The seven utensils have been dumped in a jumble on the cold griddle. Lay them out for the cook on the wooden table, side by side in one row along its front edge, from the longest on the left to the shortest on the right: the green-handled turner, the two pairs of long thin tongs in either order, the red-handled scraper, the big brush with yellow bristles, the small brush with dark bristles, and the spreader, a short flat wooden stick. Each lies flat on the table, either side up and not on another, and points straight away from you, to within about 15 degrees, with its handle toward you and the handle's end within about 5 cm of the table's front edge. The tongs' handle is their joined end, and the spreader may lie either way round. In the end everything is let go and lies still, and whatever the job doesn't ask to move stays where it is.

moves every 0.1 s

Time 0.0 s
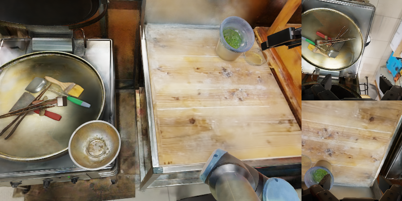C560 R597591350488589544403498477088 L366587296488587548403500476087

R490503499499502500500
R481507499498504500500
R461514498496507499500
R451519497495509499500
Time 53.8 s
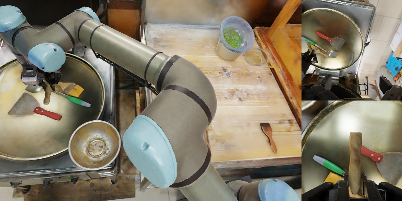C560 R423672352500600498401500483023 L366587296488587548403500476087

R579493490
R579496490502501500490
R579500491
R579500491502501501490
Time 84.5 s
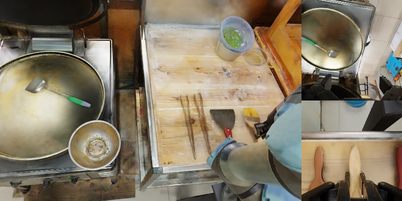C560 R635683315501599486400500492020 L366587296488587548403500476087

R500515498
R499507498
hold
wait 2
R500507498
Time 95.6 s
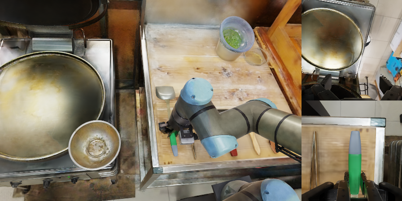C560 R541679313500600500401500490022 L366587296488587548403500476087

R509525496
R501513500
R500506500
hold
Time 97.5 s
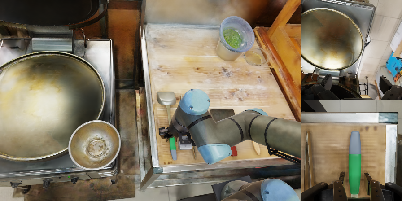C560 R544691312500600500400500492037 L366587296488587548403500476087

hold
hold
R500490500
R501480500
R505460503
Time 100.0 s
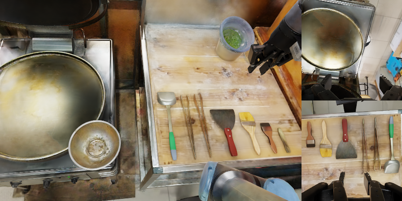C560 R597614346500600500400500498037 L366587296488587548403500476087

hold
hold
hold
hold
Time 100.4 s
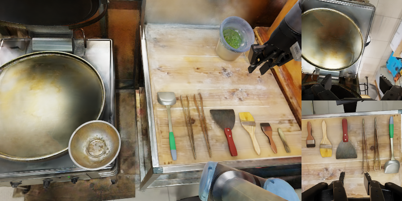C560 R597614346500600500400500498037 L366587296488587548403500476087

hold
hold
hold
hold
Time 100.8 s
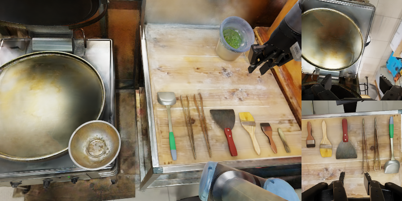C560 R597614346500600500400500498037 L366587296488587548403500476087

done
